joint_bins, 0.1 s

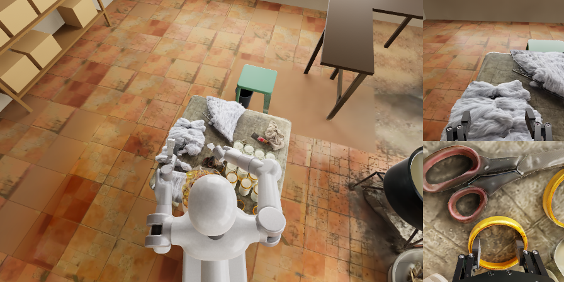R joints 71 7 -110 -54 122 52 -30, 466 -41 20, 5 2 -100, 49 -87 1, 45. L joints 0 9 1 -102 -9 26 -7, 567 216 242, 96 -15 -24, -15 -99 2, 71. Camera -113 5 1454, 49 0 -87, -2 -100 -1

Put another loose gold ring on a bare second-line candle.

133 132 130 120 133 130 122 198 128 128 128 128 128 128 128 255
